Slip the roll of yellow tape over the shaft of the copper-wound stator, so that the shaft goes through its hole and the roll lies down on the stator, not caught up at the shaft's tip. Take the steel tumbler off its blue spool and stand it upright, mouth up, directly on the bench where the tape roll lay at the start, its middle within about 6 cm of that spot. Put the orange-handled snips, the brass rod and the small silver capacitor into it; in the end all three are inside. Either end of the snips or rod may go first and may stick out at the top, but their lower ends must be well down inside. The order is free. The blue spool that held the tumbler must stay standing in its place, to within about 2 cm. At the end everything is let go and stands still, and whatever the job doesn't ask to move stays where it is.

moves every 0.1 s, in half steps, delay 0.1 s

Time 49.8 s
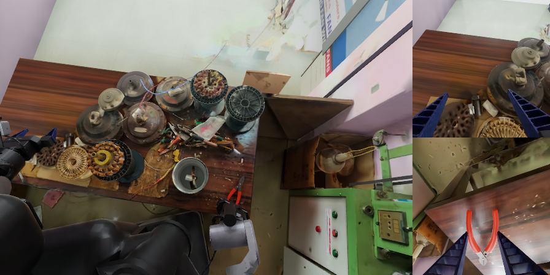C576 R525728237503599515411496544048e523624167 L350688305496559580600498506104e360681198

R479392532479484522490e575422564
R469392532476484520490e563442573
R460386540474484519490
R454386538469484516490
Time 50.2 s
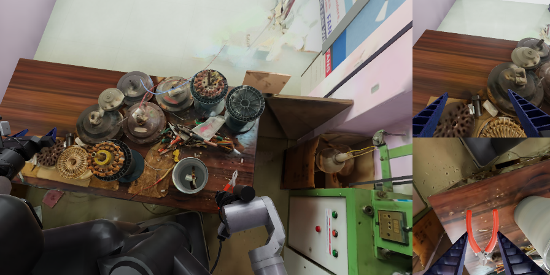C576 R517706242485599496408487537048e537609183 L350688305496559580600498506104e360681198

R446388540466484512490
R442394539463482509490
R430402534457480510490
R421406530453482509490
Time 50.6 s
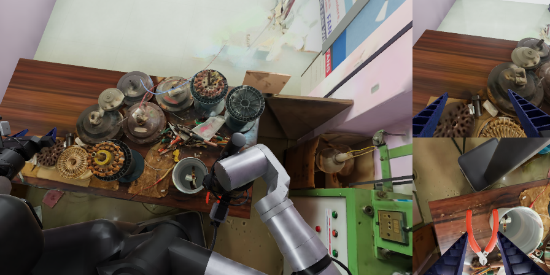C576 R503683248478591464405488529048e545600212 L350688305496559580600498506104e360681198

R434432524459484508490
R448456517467486508490
R475480506482492502490
R495494503
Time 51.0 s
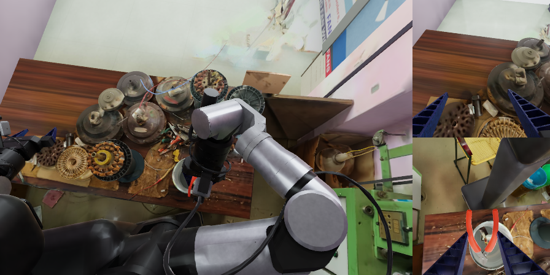C576 R492673251478579442403489522048e542591237 L350688305496559580600498506104e360681198

hold
hold
hold
R498532507493498498490
R493566512486494493490
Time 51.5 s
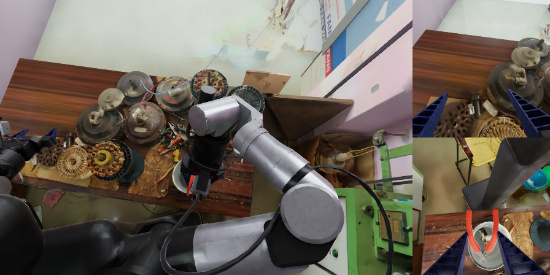C576 R492675252479578441403490522048e538591245 L350688305496559580600498506104e360681198

R489602513476492487490
R488626517473492484490
R492616516475492483490
R493596514480494486490
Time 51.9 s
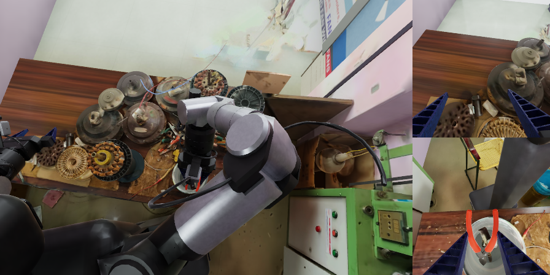C576 R489697255491568427401503515048e523594268 L350688305496559580600498506104e360681198

R495564512487498491490
R498538507493500496490
R499518504498500499514
R499508502500500500514
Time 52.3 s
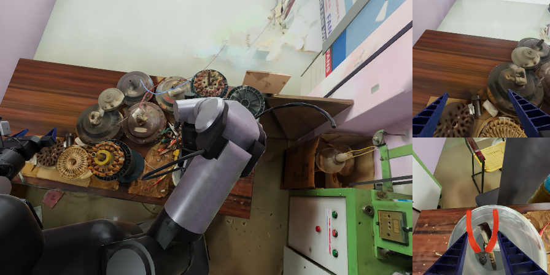C576 R488707257495564423401509514049e513603278 L350688305496559580600498506104e360681198

R498502500500500500512
hold
hold
hold
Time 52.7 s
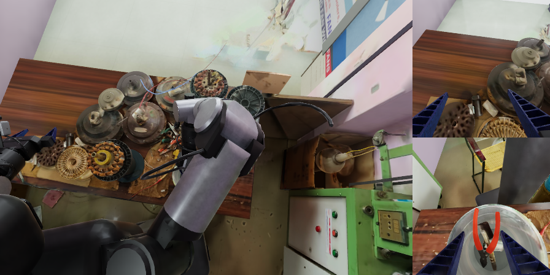C576 R488707257495564423401509513060e513603278 L350688305496559580600498506104e360681198

hold
R500466498
R501432496
R503414497
R505416495
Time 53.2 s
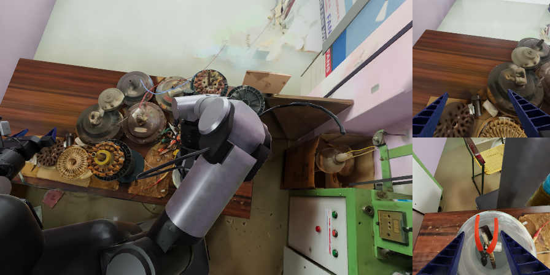C576 R488696256495564423401509514060e516598275 L350688305496559580600498506104e360681198

R503450497
R502486500
hold
hold
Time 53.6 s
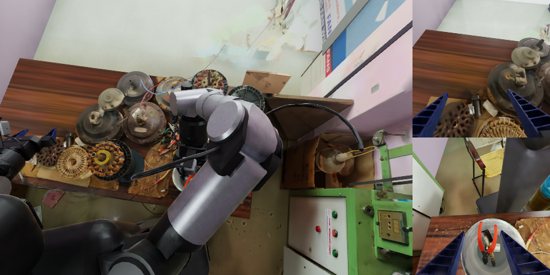C576 R489690256495564423401508514060e519593272 L350688305496559580600498506104e360681198

hold
hold
hold
hold
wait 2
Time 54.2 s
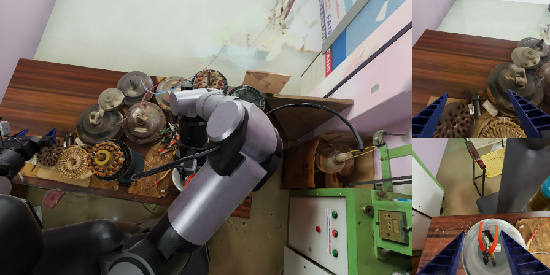C576 R489690256495564423401508514060e519593272 L350688305496559580600498506104e360681198

hold
hold
hold
hold
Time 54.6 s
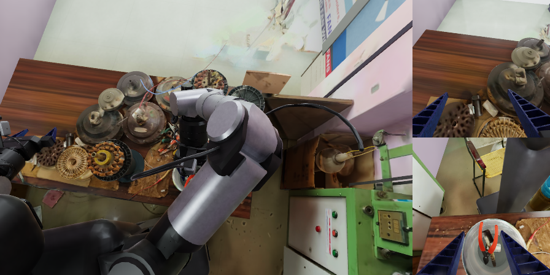C576 R489690256495564423401508514060e519593272 L350688305496559580600498506104e360681198

hold
hold
hold
hold
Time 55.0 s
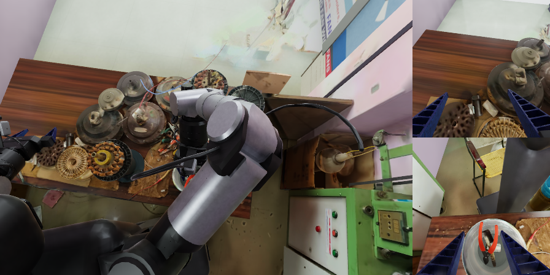C576 R489690256495564423401508514060e519593272 L350688305496559580600498506104e360681198

done
